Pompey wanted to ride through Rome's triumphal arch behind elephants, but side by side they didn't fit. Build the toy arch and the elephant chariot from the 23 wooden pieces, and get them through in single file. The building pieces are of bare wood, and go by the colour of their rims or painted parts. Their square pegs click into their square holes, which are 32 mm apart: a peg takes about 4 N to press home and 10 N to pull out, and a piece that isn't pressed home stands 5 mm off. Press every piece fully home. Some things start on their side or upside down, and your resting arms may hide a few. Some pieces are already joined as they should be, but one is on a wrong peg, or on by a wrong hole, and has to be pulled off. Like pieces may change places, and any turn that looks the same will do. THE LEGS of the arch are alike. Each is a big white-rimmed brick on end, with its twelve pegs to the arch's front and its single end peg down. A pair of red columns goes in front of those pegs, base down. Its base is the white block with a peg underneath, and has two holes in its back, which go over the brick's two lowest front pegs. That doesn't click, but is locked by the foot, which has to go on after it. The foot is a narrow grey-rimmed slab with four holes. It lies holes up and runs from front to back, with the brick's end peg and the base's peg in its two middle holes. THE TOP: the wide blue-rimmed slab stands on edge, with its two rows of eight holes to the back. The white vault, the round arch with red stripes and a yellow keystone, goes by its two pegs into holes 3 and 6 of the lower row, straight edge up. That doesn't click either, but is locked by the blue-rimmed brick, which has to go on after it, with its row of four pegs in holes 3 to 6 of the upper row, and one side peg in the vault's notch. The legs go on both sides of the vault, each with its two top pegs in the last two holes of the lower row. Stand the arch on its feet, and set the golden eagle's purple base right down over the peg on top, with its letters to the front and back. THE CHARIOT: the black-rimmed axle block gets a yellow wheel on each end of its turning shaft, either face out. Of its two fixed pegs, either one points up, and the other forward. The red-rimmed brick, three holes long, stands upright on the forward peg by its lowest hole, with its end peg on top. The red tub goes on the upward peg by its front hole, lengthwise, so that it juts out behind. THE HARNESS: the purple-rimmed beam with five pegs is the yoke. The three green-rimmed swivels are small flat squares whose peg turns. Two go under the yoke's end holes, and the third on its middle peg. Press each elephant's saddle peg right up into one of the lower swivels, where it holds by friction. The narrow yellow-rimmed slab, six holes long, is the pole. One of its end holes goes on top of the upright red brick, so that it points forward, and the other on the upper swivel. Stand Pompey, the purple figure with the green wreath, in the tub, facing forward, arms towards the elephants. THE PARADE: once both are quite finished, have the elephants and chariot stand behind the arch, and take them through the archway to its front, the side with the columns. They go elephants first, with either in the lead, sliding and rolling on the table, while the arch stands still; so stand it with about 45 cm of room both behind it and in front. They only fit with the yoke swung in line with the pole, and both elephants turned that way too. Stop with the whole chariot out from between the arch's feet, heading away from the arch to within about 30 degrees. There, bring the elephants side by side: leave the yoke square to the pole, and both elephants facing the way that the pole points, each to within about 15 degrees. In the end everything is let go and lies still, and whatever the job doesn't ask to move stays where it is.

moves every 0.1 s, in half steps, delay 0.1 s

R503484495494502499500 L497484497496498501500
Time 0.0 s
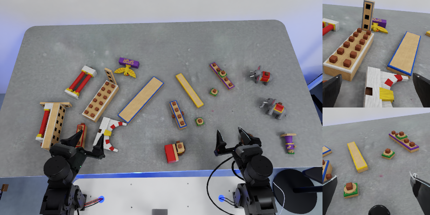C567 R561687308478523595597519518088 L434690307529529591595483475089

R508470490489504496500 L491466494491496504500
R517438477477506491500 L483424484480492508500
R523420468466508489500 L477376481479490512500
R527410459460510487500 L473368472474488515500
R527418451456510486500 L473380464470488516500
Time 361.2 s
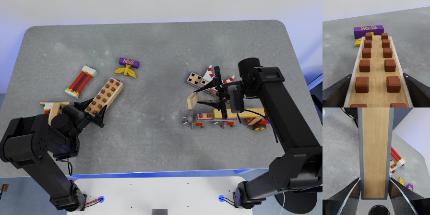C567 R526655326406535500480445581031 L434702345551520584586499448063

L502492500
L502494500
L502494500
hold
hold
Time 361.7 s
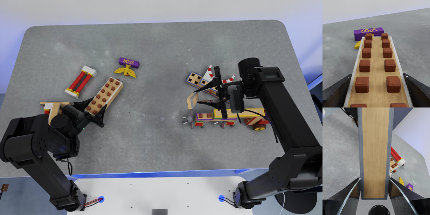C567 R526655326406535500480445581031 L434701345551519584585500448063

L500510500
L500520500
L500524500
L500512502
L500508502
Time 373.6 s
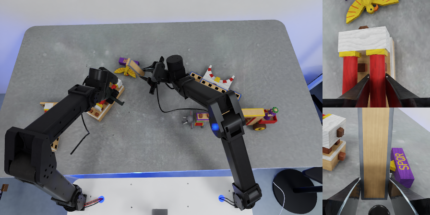C567 R475698379412533534530481594031 L445698356507584553582525449018

R502498511504504501490 L498492502
R502500509 L498492502
R502500509 L500494502
R502502509
R503502505
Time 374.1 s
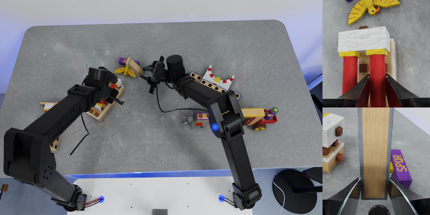C567 R475698379412532536530480593031 L445697356506584554582526450018

hold
hold
hold
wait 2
L500506500
L502510500
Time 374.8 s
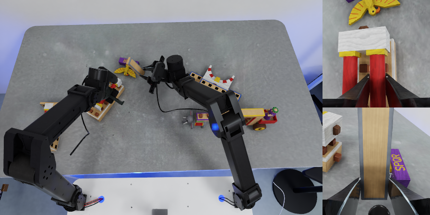C567 R475698380412532536531480593031 L445697356506584554583526450018

L504514501502502500490
L503514503
L502512502
L500506502
L500506500
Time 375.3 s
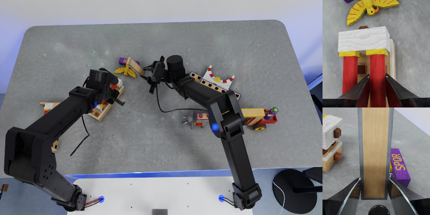C567 R475698380412532536531480593031 L445698356507583556582527450018

L500506500
L500506500
L500504500
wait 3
L500504500
L500508500
L500510500
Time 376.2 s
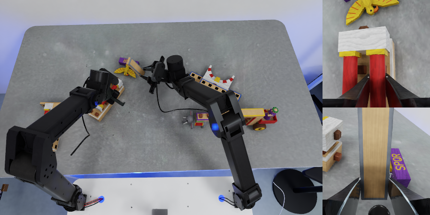C567 R475698380412532536531480593031 L445699356507583555582527450018

L500510498
L500508500
L500508500
L500510500
L500510500
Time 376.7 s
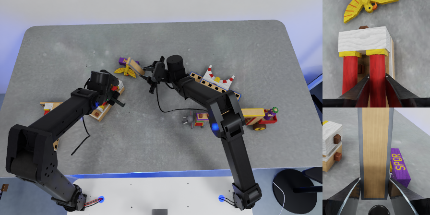C567 R475698380412532536531480593031 L445701356507583555582527450018

L500506500
hold
hold
hold
L500506498
L500510498
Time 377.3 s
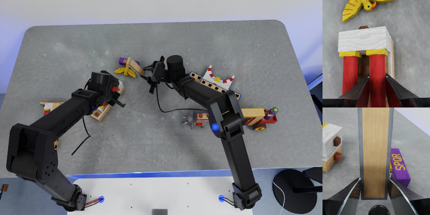C567 R475698380412532536531480593031 L445702356507583555582527450018

L500510500
L498508500
L500506498
L500506498
L500506498
L500506498
L500506498
L500506498
L500506498
L500504498
L498506498
L498506498
L500506498
L500502498
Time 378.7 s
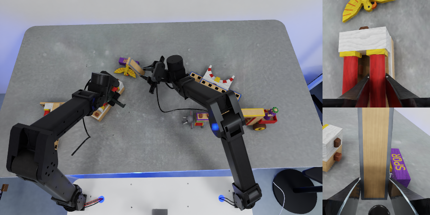C567 R475698380412532536531480593031 L445703356507583556582527450018

L500500500
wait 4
L500502498498500500514
L500502498498500500514
L500502498498500500512
L502494500
L502494502
L502494502
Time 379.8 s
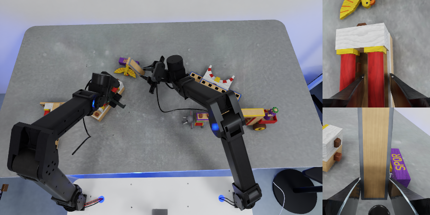C567 R475698380412532536531480593031 L445704356506584554582527449031

L502496502
L497476487
L494456472502502500500
L482452461497502493500
L470468457486502487500
L462492465479502481500
L466504476479502481500
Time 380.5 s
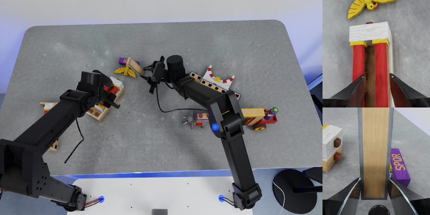C567 R475698380412532536531480593031 L442695350512584553583520449031

L476506489485504483500
L487512495490504488500
L494518499492502490500
L497520503493502492500
L497518505495502493500
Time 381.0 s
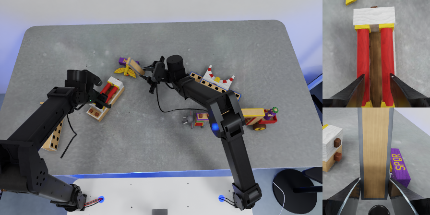C567 R475698380412532536531480593031 L437696349522587545585506447031

L497516505497502493500
L497514505497500493500
L499512504
L498510502
L498510500
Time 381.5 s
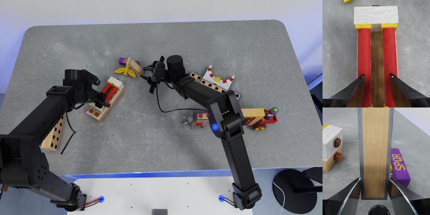C567 R475698380412532536531480593031 L437698350526586543585501447031

L498510500
L498510500
L498510498
L497510497
L497508497
L497508497
L497508497
L497508497
L498506498
L498506498
L497506497
L497506497498500502540
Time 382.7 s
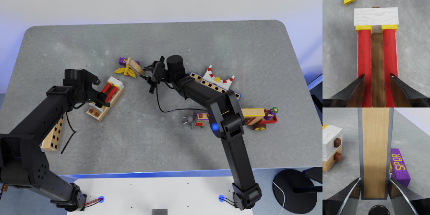C567 R475698380412532536531480593031 L437698350527586544585500447031

L497508497498500502540
L502508492496502499540
L509508488495504497522
L506500493498502498510
L506492501
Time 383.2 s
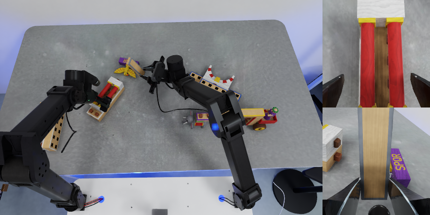C567 R475698380412532536531480593031 L435700350525587542585500448084

L504492501
L502492502
L502494502
hold
hold
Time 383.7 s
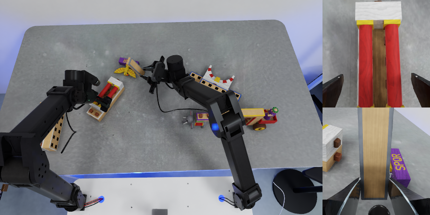C567 R475698380412532536531480593031 L436700350526587542585500447085

hold
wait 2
L502508502
L505516507498500500500
L508526512496498501500
L510532512
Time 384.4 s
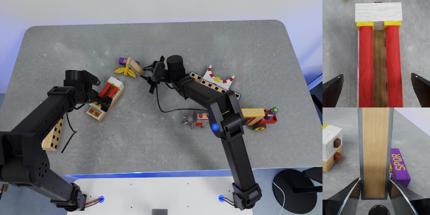C567 R475698380412532536531480593031 L437701350526587542585500447085

L507524516
L501514515
L501512513
L501514513
L502516511
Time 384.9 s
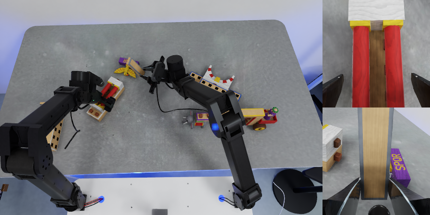C567 R475698380412532536531480593031 L438706352526587541585499447085

L499514512
L501514513
L502514511
L500506508
L496502507
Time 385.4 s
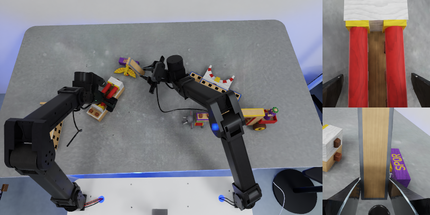C567 R475698380412532536531480593031 L439709353526587541585499447085

L497502505
L497502505
L497500505
L497502505
L497500503
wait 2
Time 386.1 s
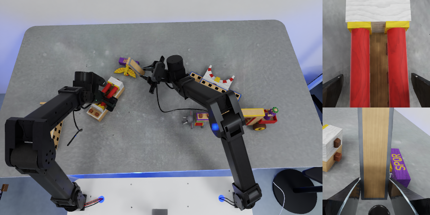C567 R475698380412532536531480593031 L439709354526587541585500448085

hold
hold
R512494492499498496490 L500502500498500500460
R523488487498496491490 L500502500498500500460
R543482472497490485490 L500500498500500500460
R555480461494484482490 L500500498500500500460
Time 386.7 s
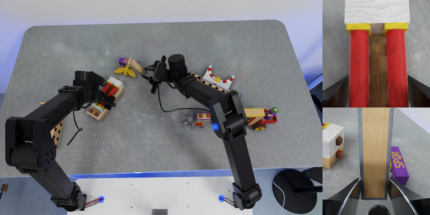C567 R478696378413535535530479593031 L439709354526588541585499448063

R554486458493484484490 L500500500500500500460
R553488454491482486490 L498494500500500500460
R554490448489480485490 L500488498
R552488446488478487490 L500486498
R552482446490478490490 L504468499500502500490
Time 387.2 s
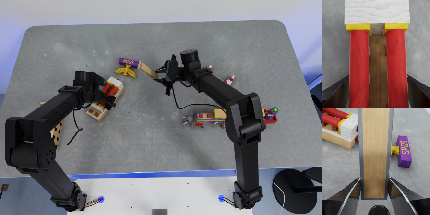C567 R492691370415547523517482597031 L439709354526588540585499448063

R551480441489478494490 L510452502502506498490
R547474443489480496490 L515442505505508495490
R545468442490480500490 L530450511510518492490
R545466440487480501490 L545464508509526488490
R543464442489482504490 L552470505509530486490
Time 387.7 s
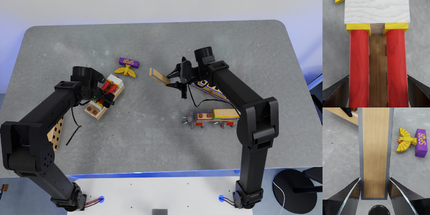C567 R504686359416553508503489599031 L441703353528588538583498444063

R527470442488482508490 L560472507512534482490
R511478441485480511490 L566472506512538482490
R501488459490484510490 L573472503515542479490
R496492479494492507490 L573468501517544479490
R497494493 L572468499517542477490
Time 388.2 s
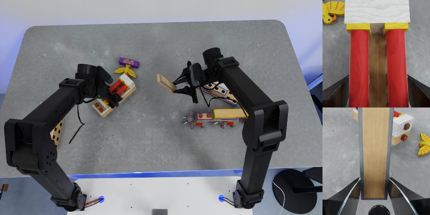C567 R509681349414550495493497600031 L453700353546582533566493425063

R497494495 L570466499517542477490
R497496495 L570464497518542475490
R497496495 L569462494520542474490
R497496495 L568462490520542474490
R498498498 L566460489520542472490
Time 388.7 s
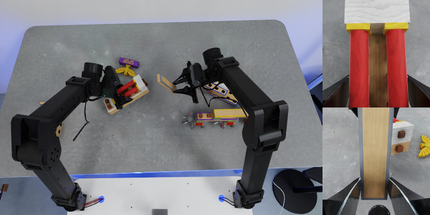C567 R509681348413549495492497600031 L466696351565572524542493409063

L546466494515528479490
L542466493515526479490
L541466492514524481490
L543464491515526479490
L532468493512520482490
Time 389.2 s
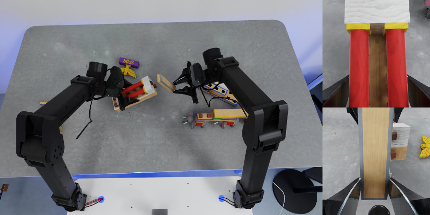C567 R509681348413548494492497600031 L475693349576563516524497403063

L528470494510518482490
L526470493510516484490
L526470493510518484490
L526470493510518484490
L526470491510518482490
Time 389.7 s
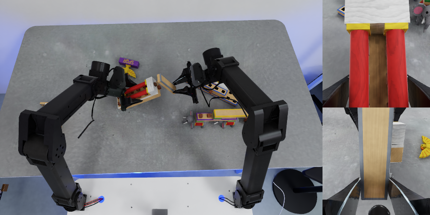C567 R509681348413548494492497600031 L478691348581558512515500401063

L527472487508516483490
L522472490507514485490
L516476493505510487490
L511478496504508489490
L511478496504506489490
